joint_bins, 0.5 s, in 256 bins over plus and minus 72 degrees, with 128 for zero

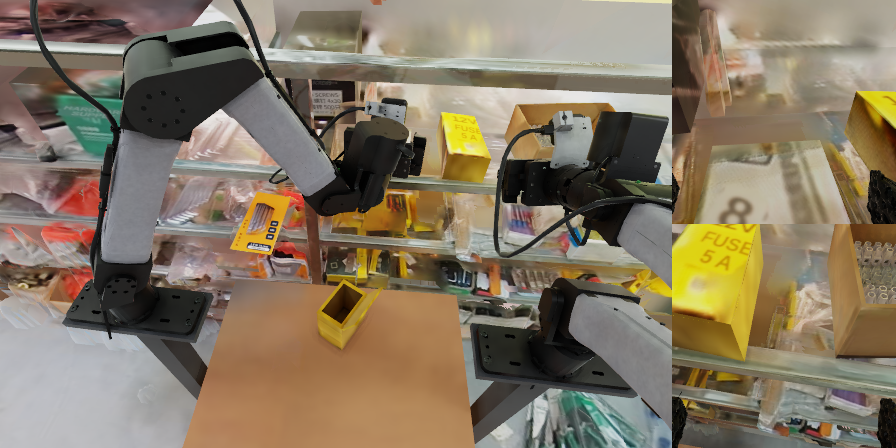R joints -3 38 17 -12 -12 -7, 265 -294 430, 83 15 -54, 17 -99 0, 93. L joints -62 119 57 49 -52 -13, 348 -59 426, 97 -17 -16, -16 -99 4, 93. Camera -245 -33 851, 65 8 -76, 13 -99 0

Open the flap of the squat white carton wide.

128 128 128 128 128 128 255 128 131 128 128 127 127 254
